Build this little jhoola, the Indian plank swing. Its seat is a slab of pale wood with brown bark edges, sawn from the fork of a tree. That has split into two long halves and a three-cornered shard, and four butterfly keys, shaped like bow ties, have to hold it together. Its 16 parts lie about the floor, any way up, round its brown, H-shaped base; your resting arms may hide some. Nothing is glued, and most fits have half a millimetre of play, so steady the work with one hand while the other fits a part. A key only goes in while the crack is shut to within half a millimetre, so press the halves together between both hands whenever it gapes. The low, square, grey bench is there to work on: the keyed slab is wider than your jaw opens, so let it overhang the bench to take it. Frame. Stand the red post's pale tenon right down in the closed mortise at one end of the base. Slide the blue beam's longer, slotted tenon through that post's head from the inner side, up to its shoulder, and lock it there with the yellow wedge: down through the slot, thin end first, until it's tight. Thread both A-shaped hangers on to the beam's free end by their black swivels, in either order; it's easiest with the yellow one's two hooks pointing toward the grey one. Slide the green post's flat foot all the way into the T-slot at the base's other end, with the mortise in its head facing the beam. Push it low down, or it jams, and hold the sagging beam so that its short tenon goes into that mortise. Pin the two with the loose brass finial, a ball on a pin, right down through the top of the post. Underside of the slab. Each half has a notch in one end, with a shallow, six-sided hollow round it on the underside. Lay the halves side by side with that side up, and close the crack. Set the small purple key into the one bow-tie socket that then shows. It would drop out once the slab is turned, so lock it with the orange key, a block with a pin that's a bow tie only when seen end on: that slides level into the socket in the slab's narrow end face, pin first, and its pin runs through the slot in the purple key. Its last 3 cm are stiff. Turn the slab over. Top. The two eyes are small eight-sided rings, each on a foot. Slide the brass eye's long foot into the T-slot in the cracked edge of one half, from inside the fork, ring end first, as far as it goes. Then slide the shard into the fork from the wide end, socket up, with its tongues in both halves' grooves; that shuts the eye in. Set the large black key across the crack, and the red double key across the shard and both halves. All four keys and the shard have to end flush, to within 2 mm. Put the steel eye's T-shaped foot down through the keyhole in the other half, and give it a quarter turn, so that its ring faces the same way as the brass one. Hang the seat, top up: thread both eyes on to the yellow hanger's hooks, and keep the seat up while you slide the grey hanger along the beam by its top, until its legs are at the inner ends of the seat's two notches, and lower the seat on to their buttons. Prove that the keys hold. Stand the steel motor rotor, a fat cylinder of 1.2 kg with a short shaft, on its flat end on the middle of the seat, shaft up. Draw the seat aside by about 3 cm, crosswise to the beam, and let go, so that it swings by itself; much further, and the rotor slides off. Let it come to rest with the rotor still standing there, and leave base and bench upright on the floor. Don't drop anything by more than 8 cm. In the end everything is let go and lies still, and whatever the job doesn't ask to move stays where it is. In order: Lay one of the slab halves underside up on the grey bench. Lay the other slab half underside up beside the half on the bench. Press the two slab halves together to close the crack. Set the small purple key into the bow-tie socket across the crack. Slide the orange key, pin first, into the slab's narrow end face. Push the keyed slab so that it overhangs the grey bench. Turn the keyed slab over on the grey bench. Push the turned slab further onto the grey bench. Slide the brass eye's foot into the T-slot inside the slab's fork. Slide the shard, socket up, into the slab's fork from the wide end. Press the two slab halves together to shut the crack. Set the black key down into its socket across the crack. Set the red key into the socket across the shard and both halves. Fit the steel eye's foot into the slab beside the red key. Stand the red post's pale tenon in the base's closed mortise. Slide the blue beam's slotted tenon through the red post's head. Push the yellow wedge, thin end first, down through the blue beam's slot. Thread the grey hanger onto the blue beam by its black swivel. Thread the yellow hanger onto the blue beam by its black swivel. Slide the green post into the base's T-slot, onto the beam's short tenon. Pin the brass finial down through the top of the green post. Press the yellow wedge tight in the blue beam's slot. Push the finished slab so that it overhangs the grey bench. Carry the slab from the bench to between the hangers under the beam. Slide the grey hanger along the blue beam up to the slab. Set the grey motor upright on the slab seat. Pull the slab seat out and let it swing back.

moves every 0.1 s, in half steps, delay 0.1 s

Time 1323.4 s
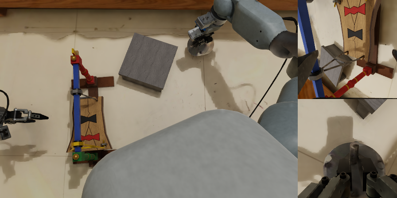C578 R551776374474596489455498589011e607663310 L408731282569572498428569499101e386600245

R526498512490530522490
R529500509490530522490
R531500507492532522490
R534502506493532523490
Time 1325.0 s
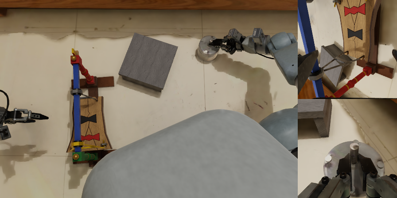C578 R569775377423556531536499593011e618673287 L408731282569572498428569499101e386600245

R511504487505516515490e494524464
R511502489505516515490
R511504487506514513490
R507506486502508507490
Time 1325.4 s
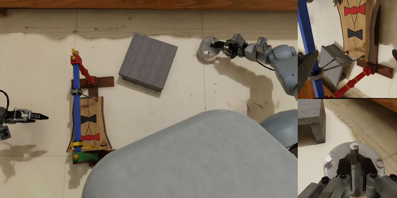C578 R570775376422547541546499589010e618677281 L408731282569572498428569499101e386600245

R504508489
R504508489
R503508491
R504508489
R504508489
R503506491
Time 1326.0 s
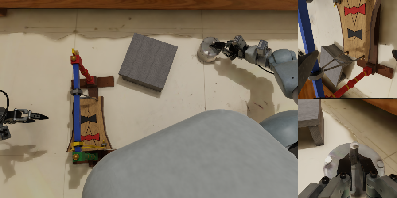C578 R571775375422545544549499587010e617678279 L408731282569572498428569499101e386600245

R501506492
R500506494
R502504494
R501504496
R501504496
R501504496
R501504496
R499502497500500500515
R498500499500500500515
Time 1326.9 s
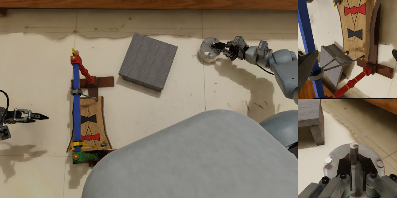C578 R571775375422545544549499587011e617678279 L408731282569572498428569499101e386600245

R494500504499500497512
R488494515498500495500
R488490515498500493500
R489488513
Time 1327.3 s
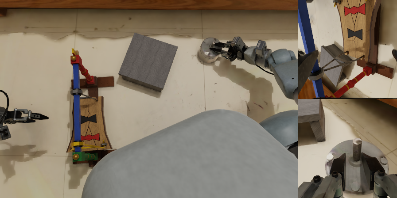C578 R570777374424549542549500587023e618677279 L408731282569572498428569499101e386600245

R490490509501500498476
R493492508500500500476
R495490507502500501485
R495490507502500501491
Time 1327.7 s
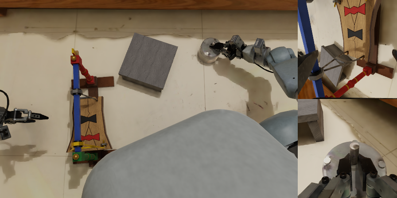C578 R570776375425551542549500587010e620676279 L408731282569572498428569499101e386600245

R495490507502500501491
R495490509502500501490
R495492507
R495492507
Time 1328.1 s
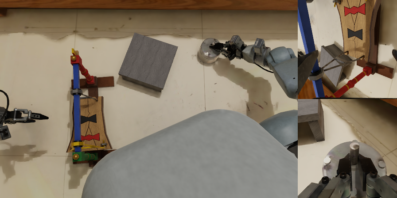C578 R570776375425551542549500587010e620676278 L408731282569572498428569499101e386600245

R497494507
R498494506
R500494506
R500494506
R500494506
R500494506
R498490506
R498484506
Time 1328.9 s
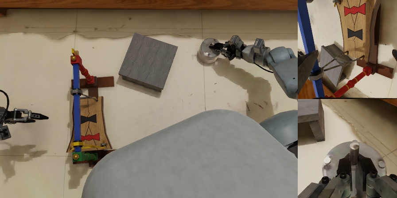C578 R569776375425551542549500587010e620675278 L408731282569572498428569499101e386600245

R500480504
R503480503
R500472494
R496464483
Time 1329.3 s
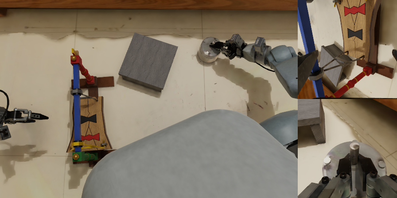C578 R569773375425551542549500587010e623673277 L408731282569572498428569499101e386600245

R488464464501496503491
R481466448501494503490
R472478436499490502491
R468486431499488502491
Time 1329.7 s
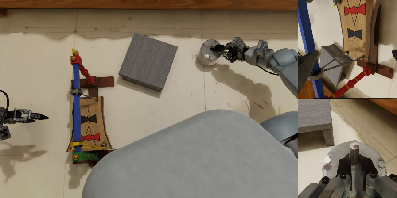C578 R567768367424551540546500589010e630667272 L408731282569572498428569499101e386600245

R468490432501488503490
R470492431502488501490
R470492431500488500490
R468490431500486500490e515486471
